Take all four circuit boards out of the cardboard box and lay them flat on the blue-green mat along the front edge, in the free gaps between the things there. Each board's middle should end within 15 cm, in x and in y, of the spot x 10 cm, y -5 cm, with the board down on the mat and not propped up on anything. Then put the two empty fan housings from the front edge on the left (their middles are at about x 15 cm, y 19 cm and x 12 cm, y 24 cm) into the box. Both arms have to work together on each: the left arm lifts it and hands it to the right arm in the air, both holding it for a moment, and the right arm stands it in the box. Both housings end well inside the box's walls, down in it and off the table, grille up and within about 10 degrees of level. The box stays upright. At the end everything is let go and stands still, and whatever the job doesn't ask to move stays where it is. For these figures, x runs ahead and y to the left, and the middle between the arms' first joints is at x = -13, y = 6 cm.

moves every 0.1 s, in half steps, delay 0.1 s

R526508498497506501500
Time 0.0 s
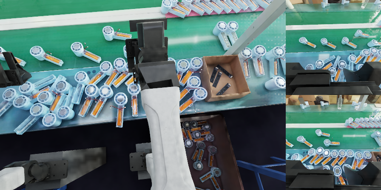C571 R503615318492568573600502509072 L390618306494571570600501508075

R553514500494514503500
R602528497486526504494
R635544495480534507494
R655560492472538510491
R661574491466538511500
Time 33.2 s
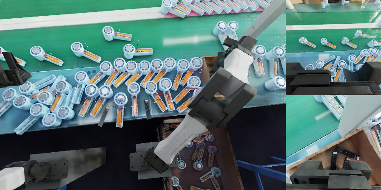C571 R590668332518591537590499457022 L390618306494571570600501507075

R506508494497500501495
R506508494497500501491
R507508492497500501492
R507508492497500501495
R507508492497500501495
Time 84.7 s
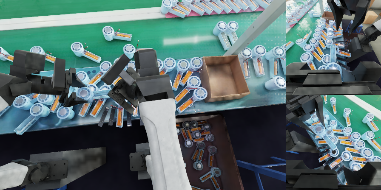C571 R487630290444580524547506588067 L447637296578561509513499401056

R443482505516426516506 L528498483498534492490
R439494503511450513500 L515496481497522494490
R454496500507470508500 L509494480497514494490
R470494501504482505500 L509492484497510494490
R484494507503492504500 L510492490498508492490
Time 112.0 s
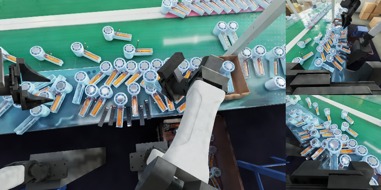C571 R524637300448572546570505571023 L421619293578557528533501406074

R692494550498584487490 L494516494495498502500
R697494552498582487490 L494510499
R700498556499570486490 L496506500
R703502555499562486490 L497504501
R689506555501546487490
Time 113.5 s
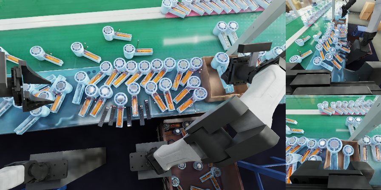C571 R587640317489574566599503513023 L420621292577558527534498406074

R509504496495504497490
R505504498
hold
hold
hold
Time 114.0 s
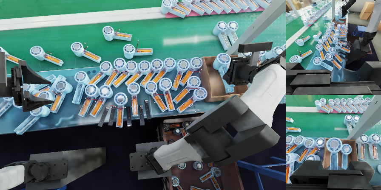C571 R589641317492576565599501512023 L420621292577558527534498406074

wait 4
R501518507502492501490
R502536513502484501490
R501560514502484501490
R498572512504484500490
R496568511507488499490
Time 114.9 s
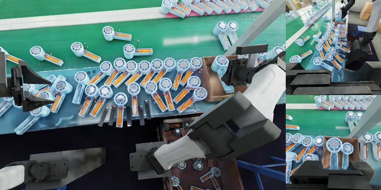C571 R590646317489578562599503514022 L420621292577558527534498406074

R496570511508490498490
R498562512509492496490
R499552513509492496490
R501542514510494494490
R501536514510494494490
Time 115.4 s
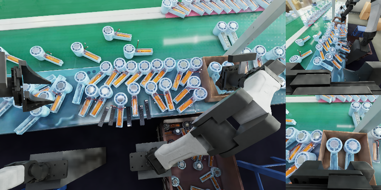C571 R589658317487578561599504516022 L420621292577558527534498406074

R499528511509494496490
R498522508508494498490
R498516508508494498490
R494516506507494499490
R491516504506494501490
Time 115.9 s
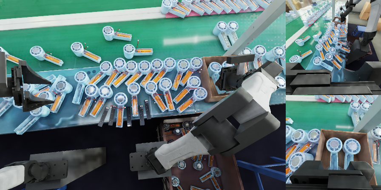C571 R590660317489577563599501516022 L420621292577558527534498406074

R490516506506494501490
R491514504504494500490
R493510501
R495508497
R496506495
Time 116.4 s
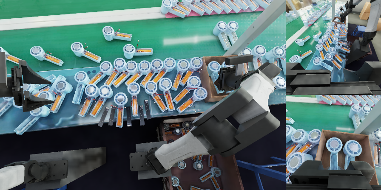C571 R590661319488575565598500519022 L420621292577558527534498406074

R496506495
R497506494
R495506493
R495506493
R495506493
R497504494
R497504494
R497504494
R497504494
R497504494
R497504494
R497504494
R497504494
R496504495
R496504495
R497502498496500503514
R498500499496502503512
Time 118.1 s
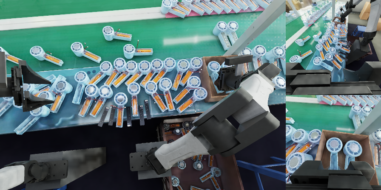C571 R590661319487574566598500519023 L420621292577558527534498406074

R499500502496500503519
R509492509504500497506
R517482519508500493505
R523474524510500490500
R523474524511500488500
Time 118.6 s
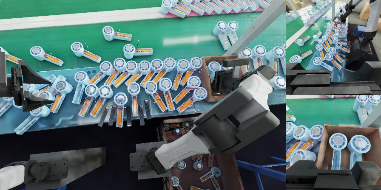C571 R587664316483578561598507518041 L420621292577558527534498406074

R523474524511500488500
R525454525510500490500
R525434525510500490500
R521414523509500491500
R507408513506500497500
R494384494
R486358483
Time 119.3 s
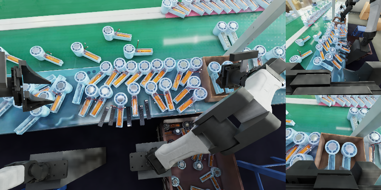C571 R592655320487576564598501519041 L420621292577558527534498406074

R490338460502500501514
R490328440502500501514
R489356430502498501512
R488390427
R476436448501498507500
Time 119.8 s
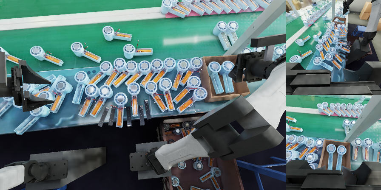C571 R595631315490576564598498518057 L420621292577558527534498406074

R471462470500496509500
R471470486503494506500
R479466493505496503500
R486466497509496500500
R489466499510496499500
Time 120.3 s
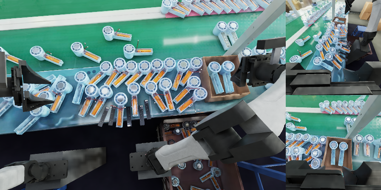C571 R593628310486578561598503518058 L420621292577558527534498406074

R493468501508498498500
R497470498506500497500
R499476497505500496500
R502488497
hold
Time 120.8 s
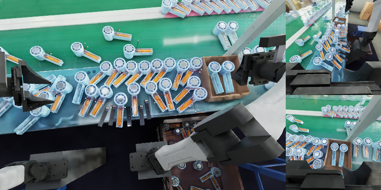C571 R591623310486575564598501520058 L420621292577558527534498406074

R503508499
R502510501
R502508501
R502508501
R502508501
R500508500
R502508501
R502508501
R500508500
R500508500
R500508500
R502508501
R502508501
R500508500
R500508500
R500508500
R500508500
R500506500
R500506500
R500506500
R500506500
R500506500
R500506500
hold
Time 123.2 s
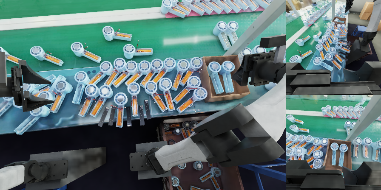C571 R591624310486575564598501519058 L420621292577558527534498406074

done
